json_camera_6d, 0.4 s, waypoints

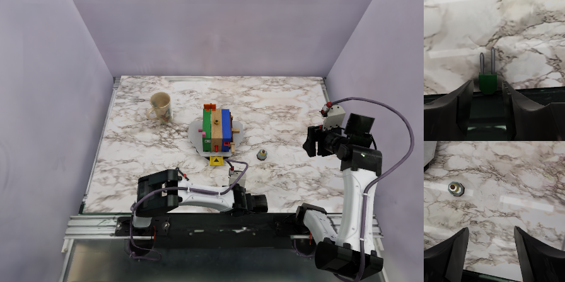R 355 7 816, -17 -30 94, 97 -20 12, 60. L 75 260 925, 1 8 100, 100 8 -2, 37. Camera 951, 1 -50 -87
{"right": {"position": [0.355, 0.007, 0.816], "rotation": [-0.156, -0.932, -0.327, 0.972, -0.204, 0.116], "gripper": 0.060}, "left": {"position": [0.075, 0.260, 0.925], "rotation": [0.077, -0.994, 0.075, 0.997, 0.076, -0.017], "gripper": 0.037}}

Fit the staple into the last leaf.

{"right": {"position": [0.355, 0.008, 0.817], "rotation": [-0.169, -0.932, -0.321, 0.969, -0.216, 0.117], "gripper": 0.060}, "left": {"position": [0.075, 0.258, 0.923], "rotation": [0.077, -0.994, 0.074, 0.997, 0.076, -0.016], "gripper": 0.000}}
